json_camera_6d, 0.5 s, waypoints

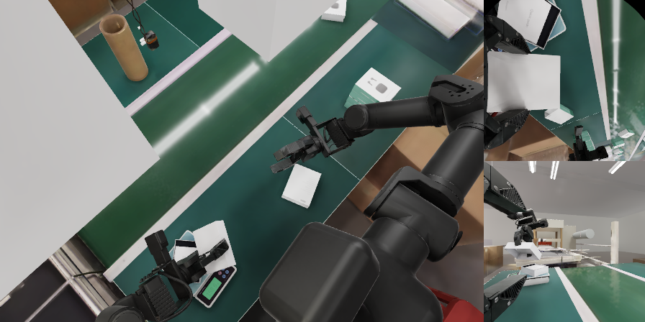R 78 18 925, -90 41 -15, 0 34 94, 108. L -77 244 888, 45 -22 87, 75 -43 -50, 93. Camera 1075, 0 -34 -94
{"right": {"position": [0.078, 0.018, 0.925], "rotation": [-0.437, -0.847, 0.303, -0.003, 0.338, 0.941], "gripper": 0.108}, "left": {"position": [-0.077, 0.244, 0.888], "rotation": [-0.484, -0.875, 0.025, 0.752, -0.430, -0.499], "gripper": 0.093}}

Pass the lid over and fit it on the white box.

{"right": {"position": [0.079, 0.020, 0.925], "rotation": [-0.438, -0.845, 0.307, 0.004, 0.340, 0.941], "gripper": 0.108}, "left": {"position": [-0.108, 0.311, 0.898], "rotation": [-0.017, -1.000, -0.007, 0.996, -0.016, -0.088], "gripper": 0.090}}
